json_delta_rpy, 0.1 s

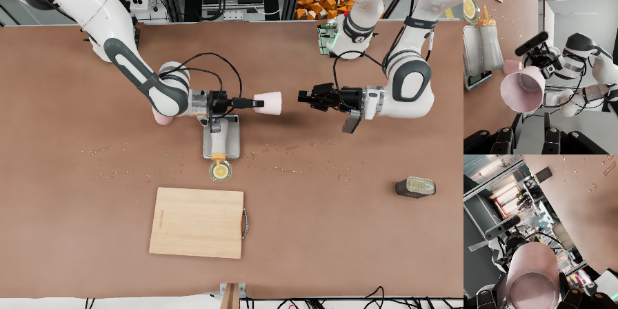R 401 107 243, 0 100 -6, -52 -5 -86, 63. L 397 235 277, -18 -97 -15, -1 -16 99, 30. Camera 853 25 1063, -32 -2 -95, 0 100 -2

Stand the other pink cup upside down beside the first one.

{"right": {"position": {"x": 5.9, "y": -26.2, "z": -1.0}, "rotation": {"roll": -5.6, "pitch": -0.3, "yaw": 0.0}, "grip": 0.27}, "left": {"position": {"x": 21.4, "y": -9.0, "z": -12.6}, "rotation": {"roll": 4.5, "pitch": -1.7, "yaw": 1.2}, "grip": 0.20}}
